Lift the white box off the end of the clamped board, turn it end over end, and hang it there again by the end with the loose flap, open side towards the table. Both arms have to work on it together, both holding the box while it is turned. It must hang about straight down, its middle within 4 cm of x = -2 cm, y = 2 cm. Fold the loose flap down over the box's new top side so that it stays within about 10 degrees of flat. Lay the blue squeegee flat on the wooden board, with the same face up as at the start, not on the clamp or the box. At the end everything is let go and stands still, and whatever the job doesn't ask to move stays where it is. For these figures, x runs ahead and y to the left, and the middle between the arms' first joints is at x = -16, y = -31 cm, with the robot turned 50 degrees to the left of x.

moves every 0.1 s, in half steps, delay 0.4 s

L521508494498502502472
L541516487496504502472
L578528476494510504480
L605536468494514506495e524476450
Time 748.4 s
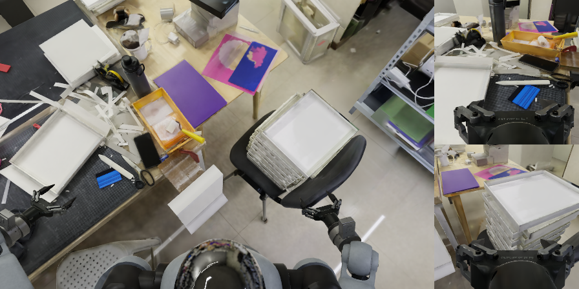C567 R580776318479558579597500526102e571737171 L348775320538556574588503453102e377730196

L627542462492516503500e529470444
L636544459490518505500
L640544461490518505500
L640542461492518505500
L640542459492518505500
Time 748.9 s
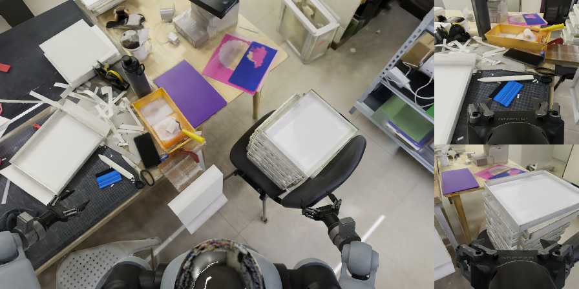C567 R580776318479558579597500526102e571737171 L365781315540561569585503447074e382728188

L640542459490518505500
L637546463492516503500
L635550465494516504500
L629566470494512502500
L622576478494510500500
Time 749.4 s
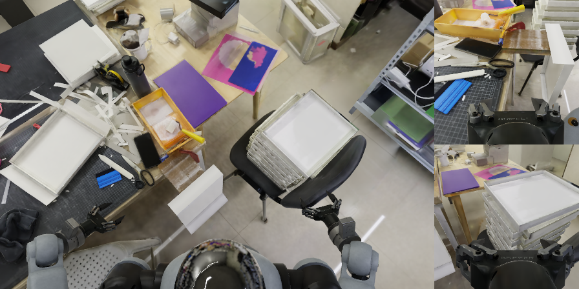C567 R580776318479558579597500526102e571737171 L398794303546569556576502435074e390725178

L606586484496506500500
L591588491
L565572493
L543552495
L516526501
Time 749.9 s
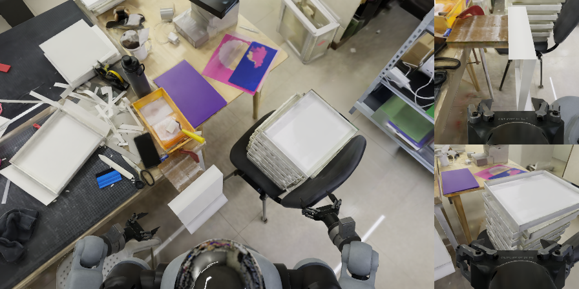C567 R580776318479558579597500526102e571737171 L429812296548574547569501428074e395726175

L506510498
hold
hold
hold
L513514515
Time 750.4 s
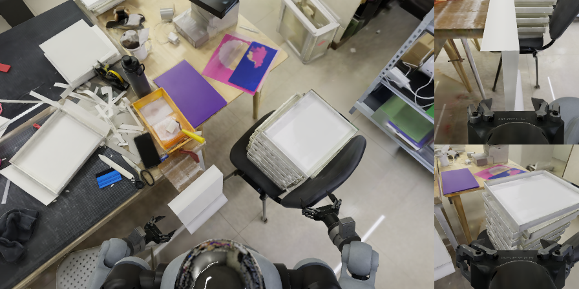C567 R580776318479558579597500526102e571737171 L441825295549574546568500427074e398733178

L526530528
L539548537
L545564542
L539556533
L526542520
L511522509
L504508500
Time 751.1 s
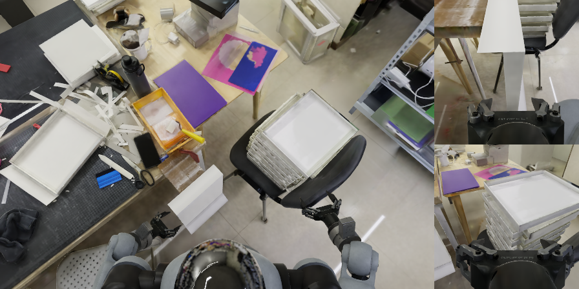C567 R580776318479558579597500526102e571737171 L447832302549574547568501427074e399740183

hold
hold
hold
R500500500500500500463 L500502498498500500460
R500500500500500500463 L500502498498500500460
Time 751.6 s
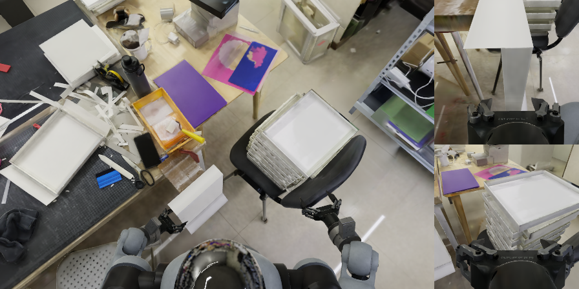C567 R580776318479558579597500526102e572737171 L452839306549574546568500427074e402747188

R500500500500500500473e525478492 L502500500500500500460
R500500500500500500491e533470491 L502500500500500500460
R496504496 L500500500500500500468
L500500500500500500474
R484490499503496508500 L504484494500500500474
R470482494507492515500e525462486 L509470487500500500474
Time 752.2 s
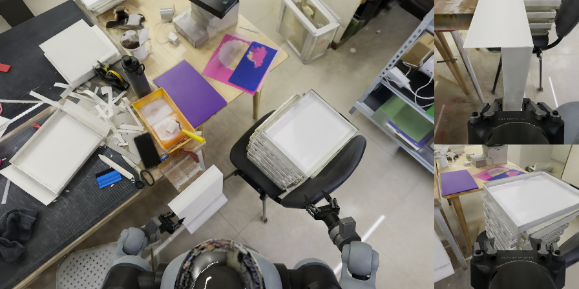C567 R581776318479557579597499526066e573735170 L452839305549574546569500427030e402747188

R451470486510486523500e524454482 L522458472
R435464479512480529500 L533454459
R422452478517478537500 L527442460500504498490
R414446477519476544500 L514430471498508498490
R410448475516474545500e510498503 L487404493496514496490
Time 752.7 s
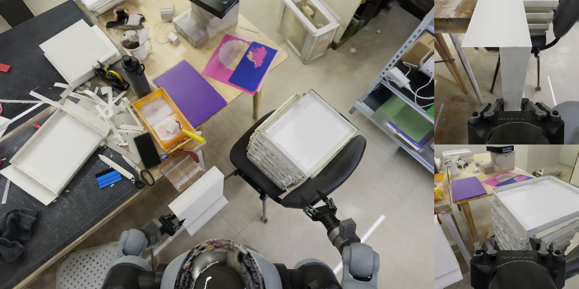C567 R575773317470552580595506531065e576732169 L453837302549575545569500427028e401745186

R410446477518474546500 L472386504494520494490
R407448481518474546500 L454376518496522496490
R407448485518474546500 L455374516494524496490
R408452491519470544500 L452374520494526496490
R410456499519468542500 L452374522494524496490
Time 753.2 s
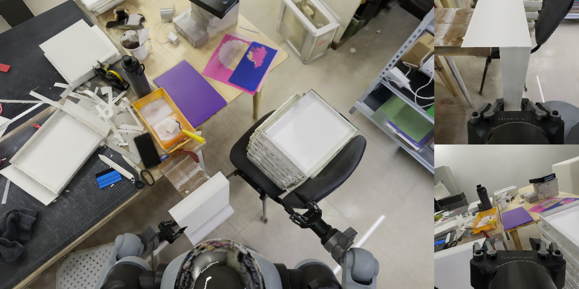C567 R551759310437521575577531556065e576730168 L455819293554575538563494422028e396736182

R413464511517468541500 L452376520494524496490
R414470517517466541500 L452380520494524496490e415434580
R419480532519462538500 L454390522494522496490e420422578
R422490544519462536500e518590652 L456402519492520497490
R426496552518462531500e511578669 L467426513494514498490
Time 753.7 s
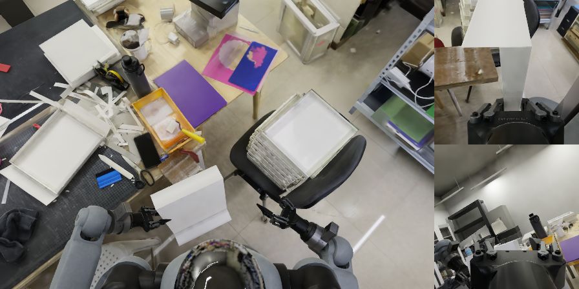C567 R525745307418480553541543581065e578744180 L445787295566573518543483411028e376728196

R425504554516460529500 L477446514498508498490e471450534
R430496553514470529500 L489474507e481452517
R426488546510478527500e466530628 L494494506
R438482527502490520500e488510575
R445480514495498514500 Le492470501
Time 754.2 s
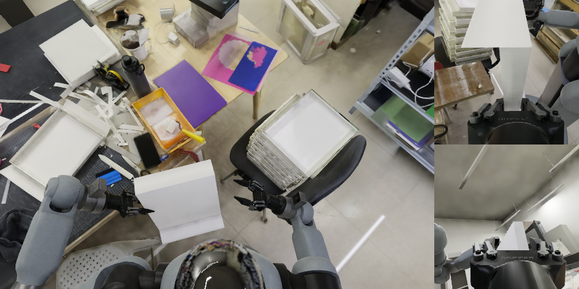C567 R503740314417446513495531595065e579766213 L435762299571571501525476406028e361714213

R459482505493502509500 Le490462501
R472484504493504507500e511498507
R490494505496506504500e526494506
R498506502
R505506508
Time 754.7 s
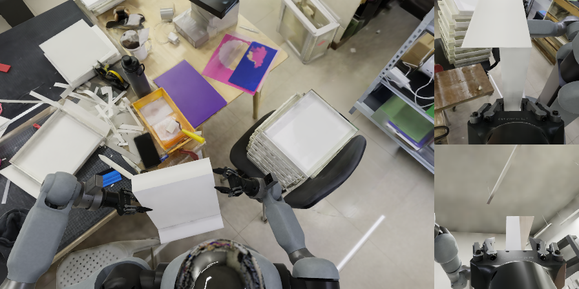C567 R485734320428430497475521595065e570773238 L434760299571571500525476406028e358707215

R505506510494502500500
R505506508
R504504504
R504504502
R502502502
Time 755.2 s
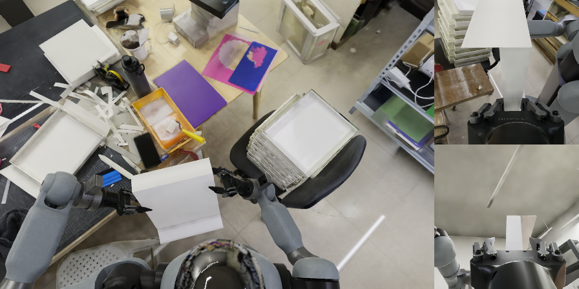C567 R482732319430429498476521595065e571773239 L434760299571571500525476406028e358705215

hold
hold
R500500500500500500460
R500500500500500500460
R500500500500500500460e531492517
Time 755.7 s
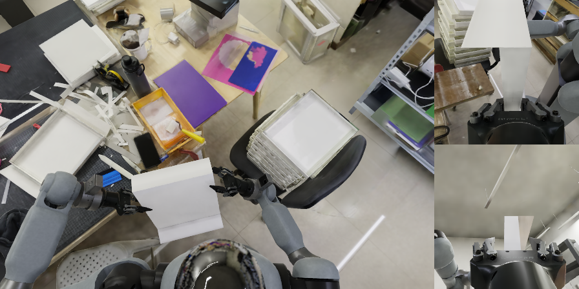C567 R483733320430429500477523595065e572773238 L434760299571571500525476406028e357705215

R500500500500500500466e538488521 Le494466504
R498502500500500498473 Le492458503
R498502500500500500473
R489482507501498492473e540486529 L502500502501498492490
R481464515503496482490e557478545 L504498506503494482490
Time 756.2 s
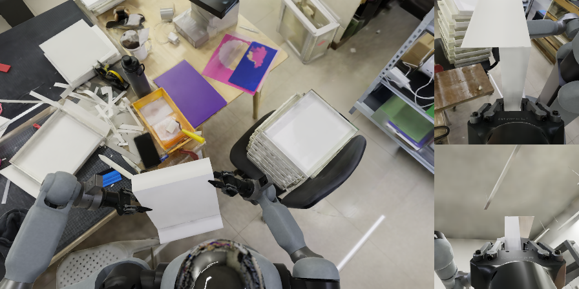C567 R483732320430428500477523594028e575772240 L435760299571570500525476406028e357704215

R462434523507490466490 L509494513505490466490e504480478
R447416530507486456490 L511492517505486456490e503478482
R438410527510484451490 L515488519506484450490
R434412523510482449490 L521488518506482448490
R430418520512480449490 L524486520508480448490
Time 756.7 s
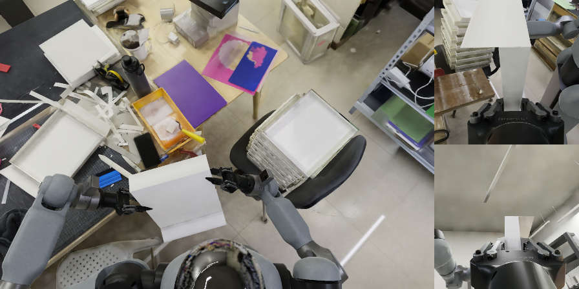C567 R480727323424436498476525594028e581769247 L435759300577563504525475406028e357702213

R428424518512480449490 L528486522508480450490
R426434518512480449490 L532482527506478450490e487494531
R426442518512480449490 L534480529506478450490e484496547
R427454514512480449490e535242663 L536478529506478450490
R435470515512480445490 L540480531504478452490
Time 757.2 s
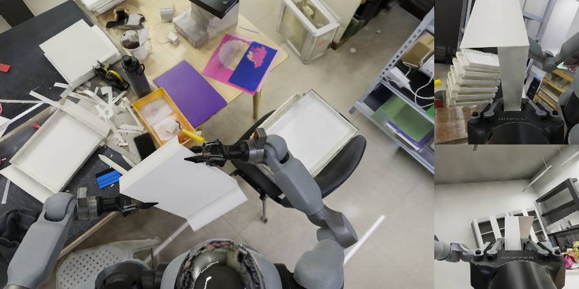C567 R464706331405477481474530592028e589753279 L442755305596521519525470408028e358703211

R443480515512480447490 L540478531504478454490
R447484514512482451490 L539474535504476454490e557628462
R461490513509488463490 L526478530501478464490e562610455
R475496512506492472490e434358499 L512482525498482476490
R491500511503496486490e466424493 L497496516497488490490
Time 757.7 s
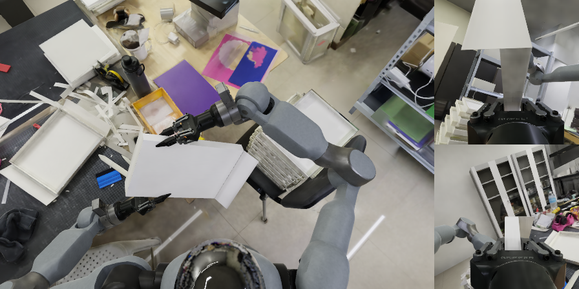C567 R445692334410522462471535589028e587705316 L454747312590474535525466409028e358711220

R499502510 L483502511496492498490e507504485
R505504508 L479508508496494500490
R504502506 L479506506496492500490
R504500504 L478506504496492502490
R506500504 L480506504496494502490
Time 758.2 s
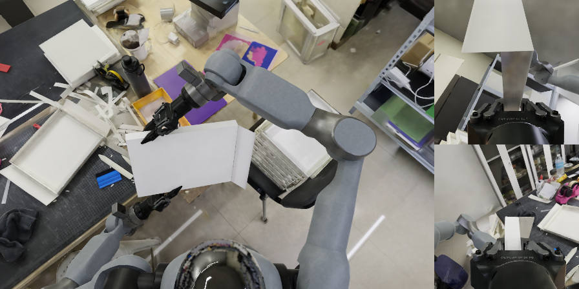C567 R437689335423546456471537588028e572666321 L462742317578453541525463411028e369733215

R506500506 L485504507
R504500506 L490502505
L492502503
L496500502
hold
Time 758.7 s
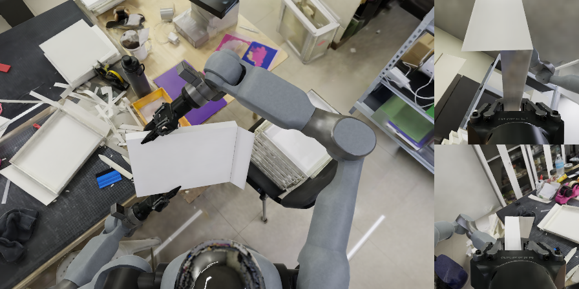C567 R437690335423546456471536588028e572666321 L461742317578453543526462411028e369733214

hold
hold
hold
R500500500500500500538
R500500500500500500538
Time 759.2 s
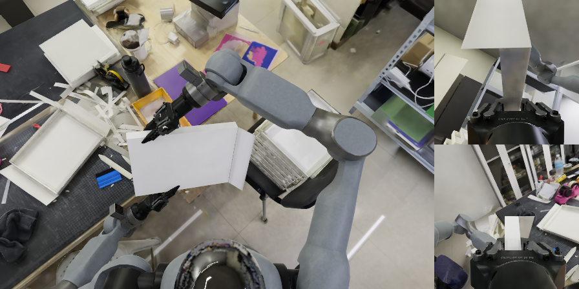C567 R437690335423546456471537588028e572665321 L460742318577454544527462412028e369732213

R513486511498502502532e507468489
R526470520498502504513e513458483
R540470547499506508500
R545472562497508516500
R547498586492512523500
R544520604490514527500e519554510
R539542595488514529500e515566511
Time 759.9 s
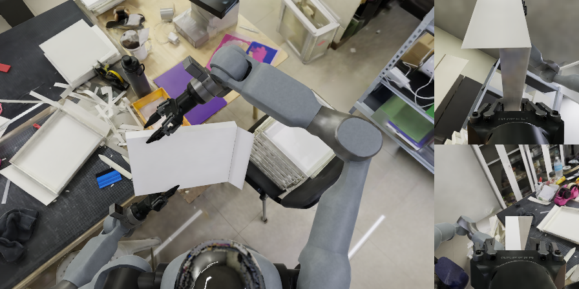C567 R441686338421543456471537588064e574662319 L459742318577454544528462412028e369732213

R533552583490514529500
R526570548490512527500
R516580521490512527500
R505598482488510529500
R497614458488510529500e540636473
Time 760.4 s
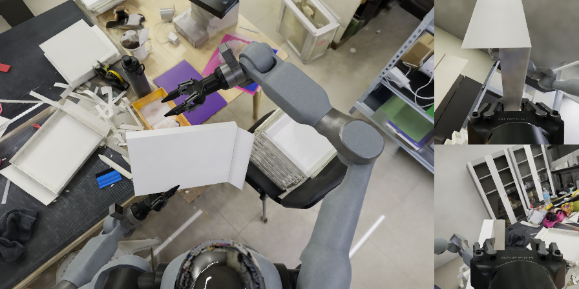C567 R452688360410521463471536589064e581673320 L460742318577454544528462412028e369732213

R495626441488510527500e535646463
R495620437487510531500
R495620437488510529500
R493626439488510527500
R495628441488510527500e477636440
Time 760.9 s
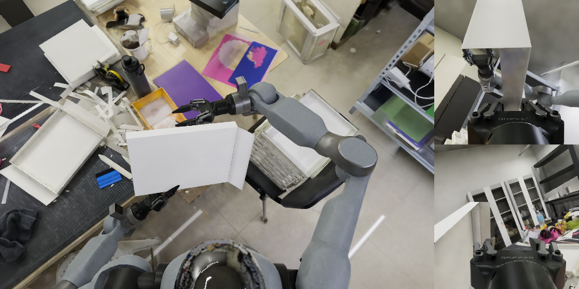C567 R455713361404495473473535590064e588700316 L460742318577454544528462412028e369732213

R493632441488510527500e461640431
R498614448488514529500
R502606448488512527500
R518576447490510525500
R532550448490512523500e488570421
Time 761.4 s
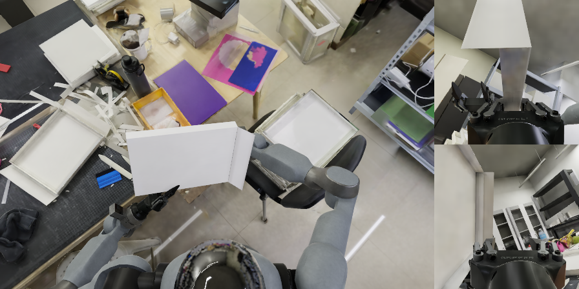C567 R455745345407468483472535589064e588732304 L460742318577454544528462412028e369732213

R554508446490512521500e525550414
R571482439492510519500
R570460447494508520500
R558452456494508522500e538518423
R526442474492510525500e506532428
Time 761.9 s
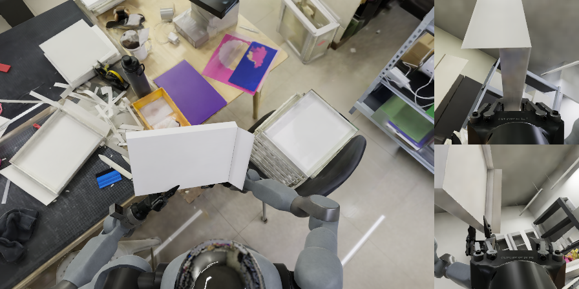C567 R460764331416447495472536589064e581754287 L460742318577454544528462412028e369732213

R504436494490512527500
R488436505492510525500
R481446511494510522500e457534466
R487470507497506512500e468526471
R498488506498504506500
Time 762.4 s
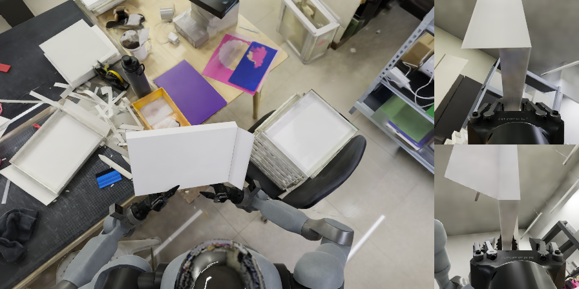C567 R473755320427432505473537589064e589760269 L460742318577454544528462412028e369732213

R502496506
R502498504
hold
R500496502
hold
